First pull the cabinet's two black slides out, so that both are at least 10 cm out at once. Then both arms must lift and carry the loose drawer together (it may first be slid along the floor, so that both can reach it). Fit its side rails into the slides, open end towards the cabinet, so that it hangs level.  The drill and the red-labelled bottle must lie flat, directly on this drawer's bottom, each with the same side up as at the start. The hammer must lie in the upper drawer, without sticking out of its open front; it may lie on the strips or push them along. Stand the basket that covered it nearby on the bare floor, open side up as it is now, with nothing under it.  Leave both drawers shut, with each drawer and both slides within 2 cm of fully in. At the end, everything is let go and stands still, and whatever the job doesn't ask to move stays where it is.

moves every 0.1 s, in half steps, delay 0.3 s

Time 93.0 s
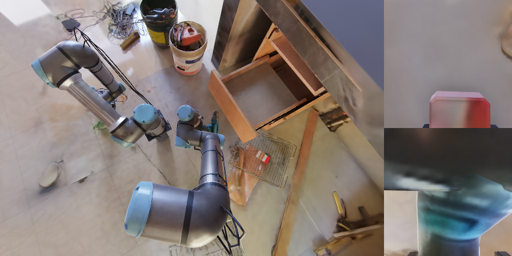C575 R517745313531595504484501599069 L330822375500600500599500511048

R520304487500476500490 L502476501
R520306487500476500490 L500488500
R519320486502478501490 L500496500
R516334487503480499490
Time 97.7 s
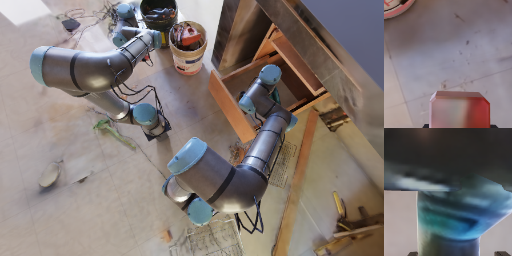C575 R597712347529595513461500592069 L423727429500600500515500401048

R497540501 L701434508500568500490
R497530501 L702438499500566500490
R497522501 L705440492500566500490
R498514499 L706446483500566500490
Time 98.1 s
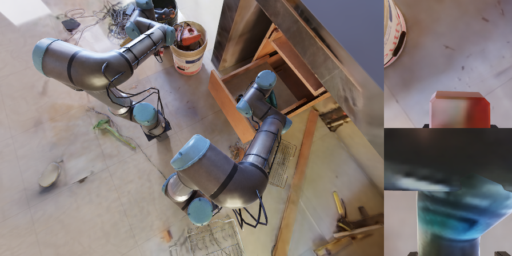C575 R597719347529595513461500592069 L447719433500600500486500401048

R498510499 L708450475500566500490
R498506499 L708452468500568500490
L710456462500568500490
L711456457500568500490
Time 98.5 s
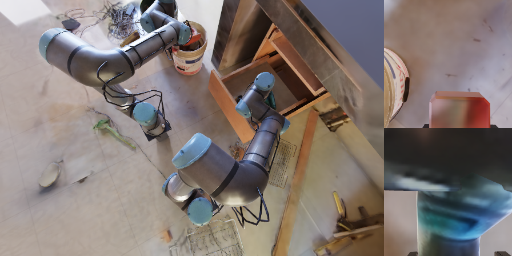C575 R596722347529595513461500592069 L471711432500600500460500408048

L710458454500568500490
L703458454500564500490
L696460455500562500490
L664468462500552500490
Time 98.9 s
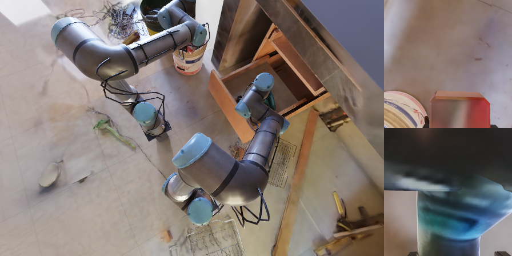C575 R596723347529595513461500592069 L496706428500600500436500423048

L634474469500542500490
L588482479500528500490
L555490486500518500490
L529494493500510500490
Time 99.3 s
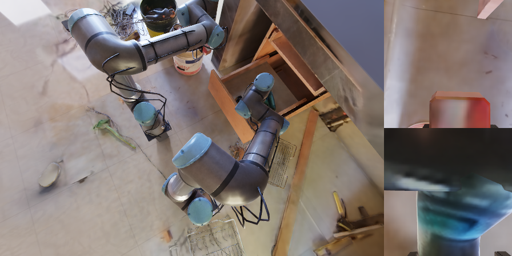C575 R596723347529595513461500592069 L520701424500600500418500442048

L515496496
L507498497
hold
hold
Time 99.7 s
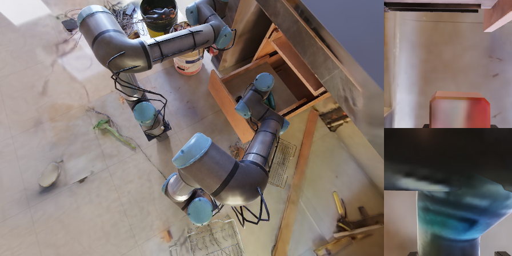C575 R596723347529595512461500592069 L528700422500600500413500450048

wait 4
R500502500
R500504500
R500504500500500500519
R500504500500500500519
R500504500500500500519
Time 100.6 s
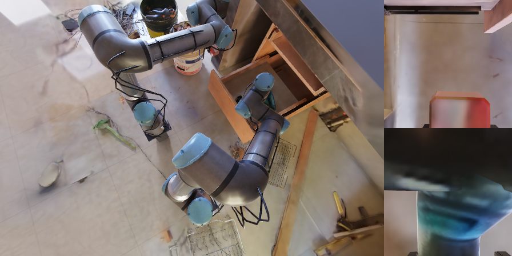C575 R596723347529595513461500592069 L529699421500600500413500451048

R500504500500500500519
R500504500500500500518
hold
R492484497
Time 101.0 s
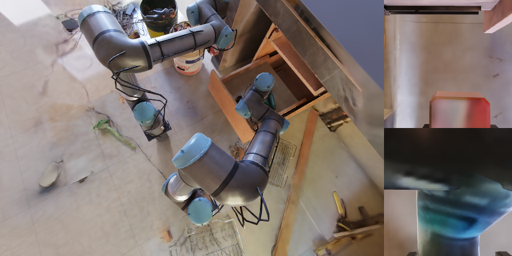C575 R596722347529595513461500592079 L529699421500600500413500451048

R486462493
R473416487 L514500483
R461374479 L530502465
R470360454501504503500 L556504434
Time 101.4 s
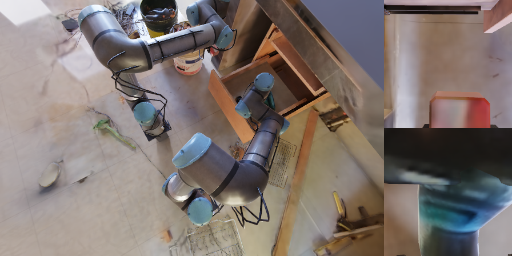C575 R596722347529595513461500592088 L529700421500600500413500451048

R481358430501510503500 L575504408
R513392386500518507500 L590506389
R542424350501526510500 L599506379
R564454320501532513500 L603506374
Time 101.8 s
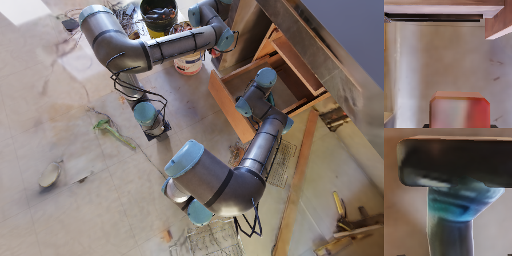C575 R593710344529595513461500592088 L532700418500600500413500451048

R577476301500536514500 L605506370
R585488292502538516500 L605506370
R588494287501540517500 L606508369
R586506291501540517500 L603514374
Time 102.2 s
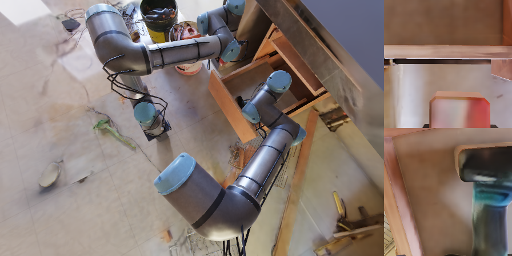C575 R597700328527596510470498595088 L543700404500600500413500451048

R583514296501540517500 L601518377
R577534308499540516500 L587532394
R570552318499540516500 L575544408
R561578336499540516492 L554564433
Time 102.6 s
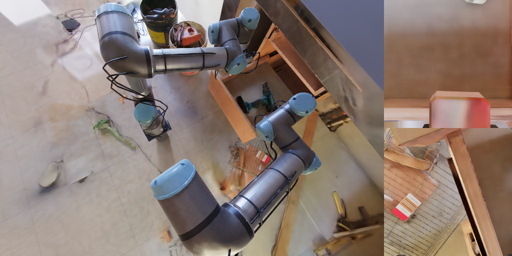C575 R608699303522597507486496599088 L555701389500600500413500451048

R553598348501540517492 L539580452
R545626364502540516484 L523598469
R537648378502540516484 L514608483
R530674393502540516481 L507598490
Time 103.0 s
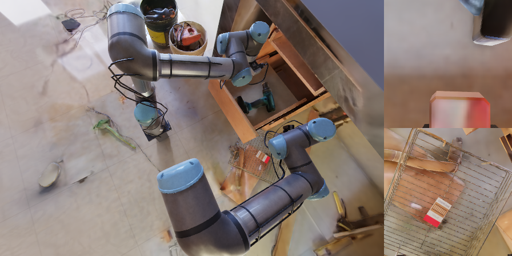C575 R617705281516599503503496600088 L565706377500600500413500451048

R522692405501540517484 L503584495
R518704416501538517481 L502566497
R514712421499538516484 L501552498
R509718432500534514485 L501542498
